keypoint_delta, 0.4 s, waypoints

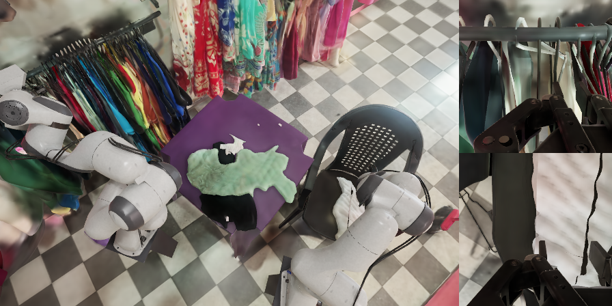R 761 1406 361, 2 100 0, -96 2 29, 50. L -741 776 618, -49 58 65, 80 1 60, 22. Camera 1292, 0 90 43, 100 0 0

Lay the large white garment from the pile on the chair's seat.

R492376496500502497492500501 L500500500496500497504500503
